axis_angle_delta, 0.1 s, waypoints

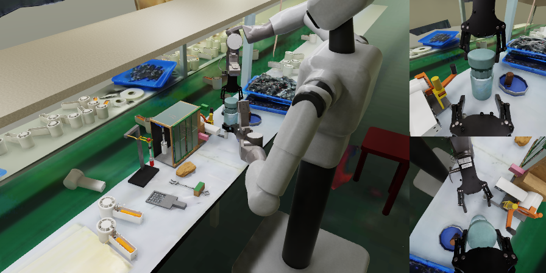R 437 -138 136, -18 29 -94, 86 51 0, 63. L 396 -87 58, 69 -70 -21, -71 -70 -1, 70. Camera -187 1022 825, 46 -69 -56, -84 -55 -1

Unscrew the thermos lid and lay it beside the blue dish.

right position: -1.3 0.0 1.2; rotation: 0.01 -0.01 -1.00 5.8; gripper: 2.2
left position: -3.1 2.2 3.0; rotation: 0.34 0.51 0.79 5.8; gripper: 7.0
